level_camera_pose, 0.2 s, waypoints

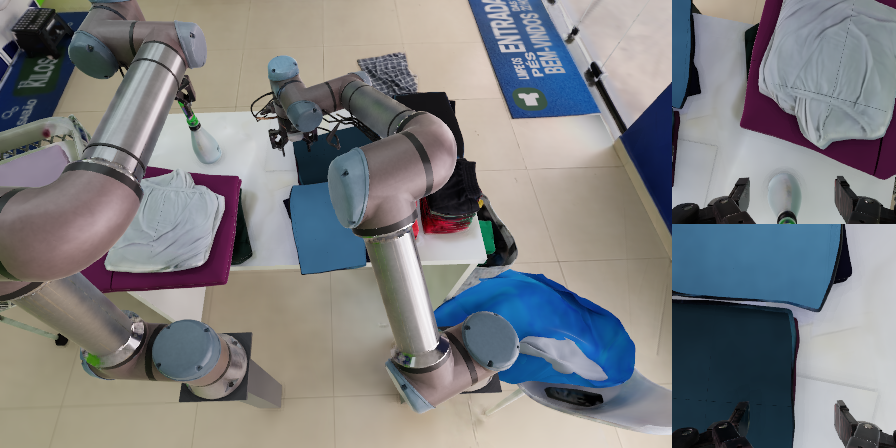R -140 933 786, 0 100 0, -98 0 -22, 74. L -420 697 708, 0 100 -1, -98 0 -21, 74. Camera 1011, -1 87 49, 100 1 0
R465733446500600500402500478074 L395674427500600499402500479074

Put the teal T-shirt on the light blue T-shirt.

R465743446500600500403500478035
